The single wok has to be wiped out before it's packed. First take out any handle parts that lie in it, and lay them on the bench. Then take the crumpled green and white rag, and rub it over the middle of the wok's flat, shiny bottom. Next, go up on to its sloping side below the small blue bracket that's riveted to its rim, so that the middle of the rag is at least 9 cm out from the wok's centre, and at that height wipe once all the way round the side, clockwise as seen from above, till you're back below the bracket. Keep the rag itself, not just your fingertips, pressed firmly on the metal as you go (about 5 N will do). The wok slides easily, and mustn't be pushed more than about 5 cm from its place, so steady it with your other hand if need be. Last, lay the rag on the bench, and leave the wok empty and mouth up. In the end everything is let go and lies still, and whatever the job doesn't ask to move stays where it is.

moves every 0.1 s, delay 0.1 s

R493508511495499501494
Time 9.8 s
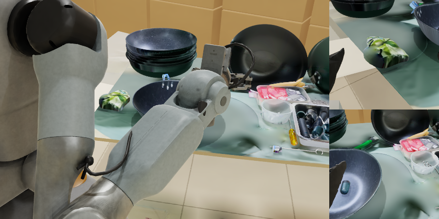C530 R544598473533524591594500466092e465606338 L422628523567525569572499430093e308579415

R486516522489499503494
R483514526489498503495e551480493
R481512526490497502493e571454482
R481520525487497502494
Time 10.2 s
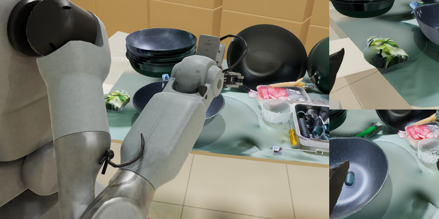C530 R540604480531537588594501466086e480601338 L422628523567525569572499430093e308579415

R481520524487497502500
R482517524488497502493e572454519
R482518525488498502494
R486517523488498502500
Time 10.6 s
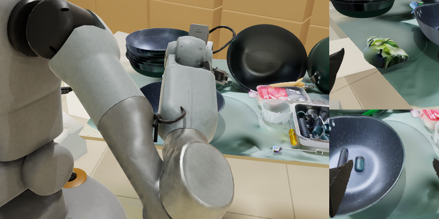C530 R533612489527553580595500468079e509582341 L422628523567525569572499430093e308579415

R485517524488498502493e553472546
R487517525488498502494e548477553
R487516524488498502495
R488517526488498501493e536479559
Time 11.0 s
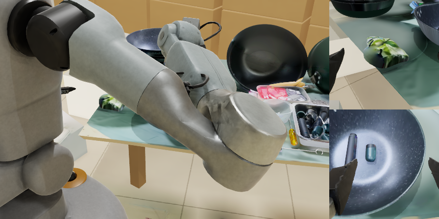C530 R526619498522567571596500471072e529573359 L422628523567525569572499430093e308579415

R486518528487498502494e532479564
R487516526488499502500e524482560
R490514526489499501493
R488517526488499502494
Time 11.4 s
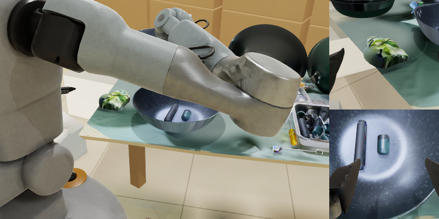C530 R520626507517580558596499473065e541566383 L422628523567525569572499430093e308579415

R489516525489499502495e509480556
R491515525489499502493e505475555
R491516525488499502494
R492515524490499501500
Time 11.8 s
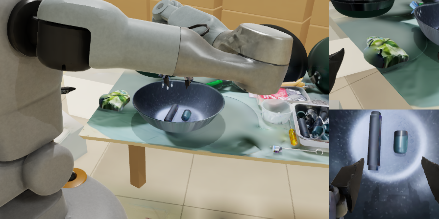C530 R513633516512589544597499475058e545559405 L422628523567525569572499430093e308579415

R497509515494500500500
R498507511495500500494e497480526
R496508511494500501494e496477528
R496507512494500501495
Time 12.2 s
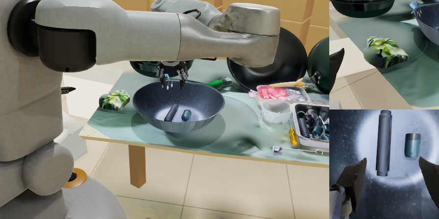C530 R510637522509593535597499477053e544552419 L422628523567525569572499430093e308579415

R498506510496500500500
R498505508497500500500
R498504506497500501500e495479516
R499503506497500501500e494477516
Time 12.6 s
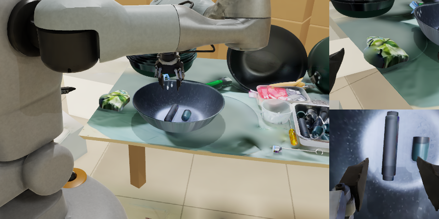C530 R507640525508595529597499477050e541547428 L422628523567525569572499430093e308579415

R501503506
R499504505498500500500
R498503504497500500500e494484513
R499502502e495484510
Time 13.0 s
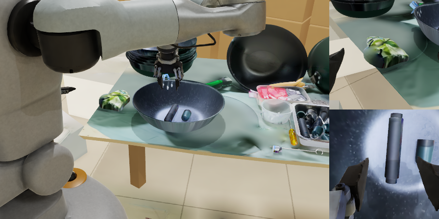C530 R506641527507596526597499477050e540542433 L422628523567525569572499430093e308579415

R503499502
hold
hold
hold
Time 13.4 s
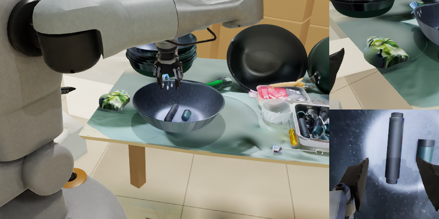C530 R507641527507597525597498477050e539539435 L422628523567525569572499430093e308579415

R503514502500503500500
R506529503500506500500
R505530500500505500500
R504527500e496503508
R503525502e495499510
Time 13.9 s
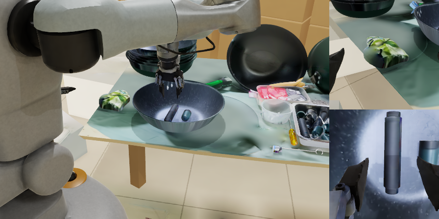C530 R508650529508596525596499471050e538543437 L422628523567525569572499430093e308579415

R505523500499501499500
R503519500
R501516499
R500513499e496495507
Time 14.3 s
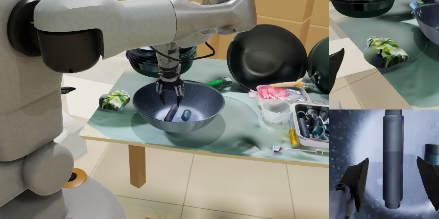C530 R509658529509596525596499471050e536544440 L422628523567525569572499430093e308579415

R500511500e495490509
R502505500
R503505500
R501506500
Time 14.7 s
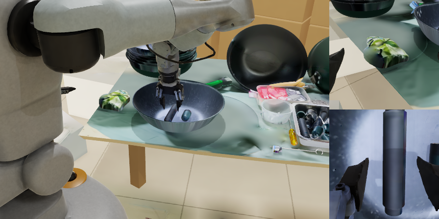C530 R509662529509597524596499471050e535542443 L422628523567525569572499430093e308579415

R500508500e496494507
R500509499e495492508
R502505500
R502502500500500500460
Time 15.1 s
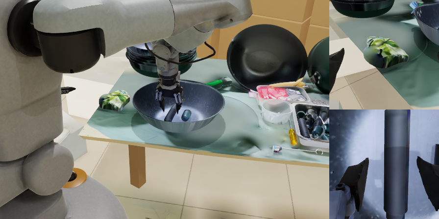C530 R509665529509597524596499471050e534541445 L422628523567525569572499430093e308579415

R500500500500500500460
R501500500500500500469
R501500500500500500484
R500500500500500500484
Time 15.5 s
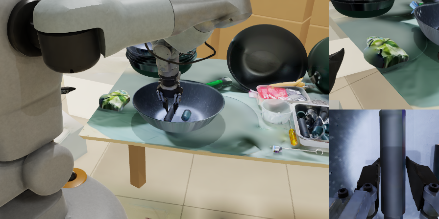C530 R509665529509597525596499471026e534541445 L422628523567525569572499430093e308579415

R500500500500500500484
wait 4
R500479500
R500457500
R503447503
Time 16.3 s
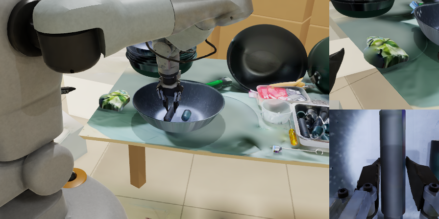C530 R509660528509597524595499470026e534538443 L422628523567525569572499430093e308579415

R505450501
R515461497
R524468496501498500490
R531481493
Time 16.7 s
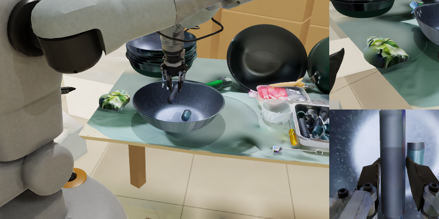C530 R513642528508597524596499471026e536528437 L422628523567525569572499430093e308579415

R535489493500499500490e504486484
R532493493e497477491
R535494493500499499490
R537496492
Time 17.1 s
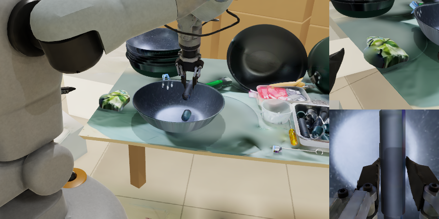C530 R526638525507597525596500474026e537522431 L422628523567525569572499430093e308579415

R537498491500499498490
R537499491
R536500491500499500490e492482502
R537500492e492485503
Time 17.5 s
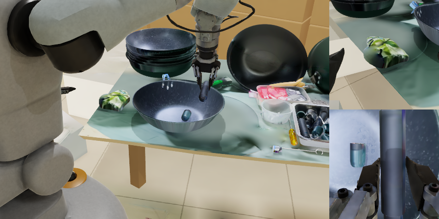C530 R539638521506597525597500476026e535514430 L422628523567525569572499430093e308579415

R539499492500499498490
R538500492
R535501492500500500490e498497502
R535503491499499500490e496497506
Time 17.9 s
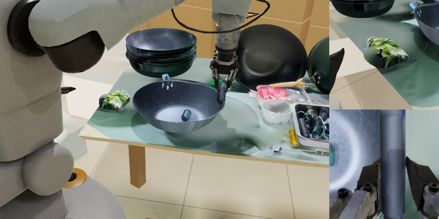C530 R553638518506596526598499478026e534512429 L422628523567525569572499430093e308579415

R539501492
R537500493500500499490
R534508492500499500490
R533515492e498508512
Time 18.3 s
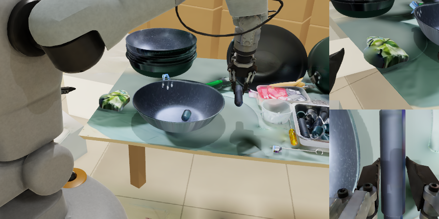C530 R567639515506597525598499481026e534512431 L422628523567525569572499430093e308579415

R523512494e494501516
R515519496
R509529499
R506528497
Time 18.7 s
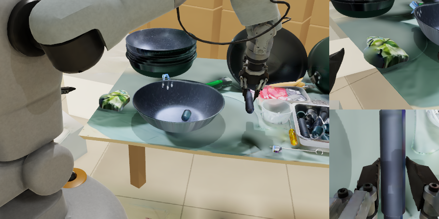C530 R575646513506597525598499481026e533516435 L422628523567525569572499430093e308579415

R503525498e496511515
R501522502e494509516
R500523498
R501516498
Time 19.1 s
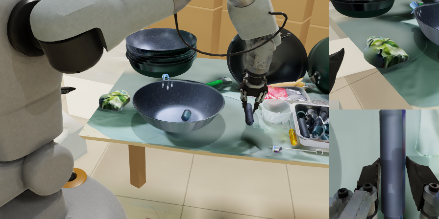C530 R576656512506597525598499481026e533521440 L422628523567525569572499430093e308579415

R501512501
R501511502e495504510
R499511501e494503511
R501509499
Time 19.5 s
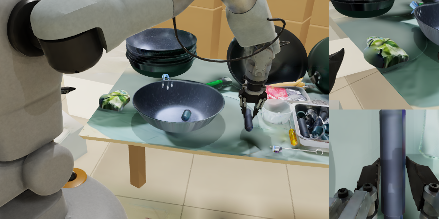C530 R576661512506597525598499480026e532525443 L422628523567525569572499430093e308579415

R501505499
R500505501
R499506501
R499508501e495502508
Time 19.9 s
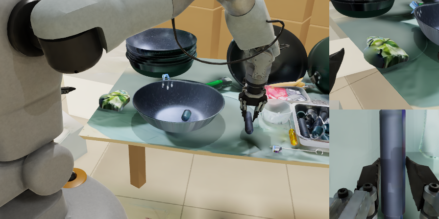C530 R577664512506597525598499481026e532526445 L422628523567525569572499430093e308579415

R499507501e494502509
R501504500500499499518
R501501500500499500518
R499500500500500500515
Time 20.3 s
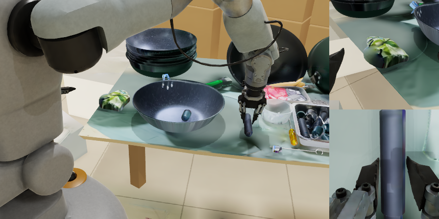C530 R576666512506597525598499481033e531527447 L422628523567525569572499430093e308579415

R500500499500500500506
hold
hold
hold
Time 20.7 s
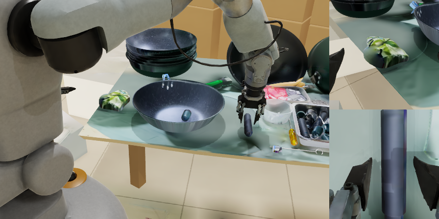C530 R576666512506597525598499481043e530526447 L422628523567525569572499430093e308579415

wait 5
R500484500
R500468500
R498458503
R493458502
R485461502
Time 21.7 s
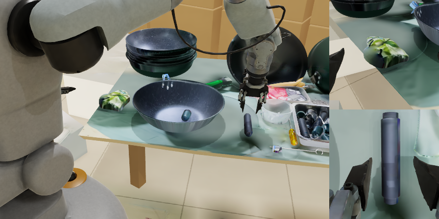C530 R576653513506597526598499481043e529518444 L422628523567525569572499430093e308579415

R480463503
R472474505500501500500
R466484507e483475503
R470493504499501501500e484483507
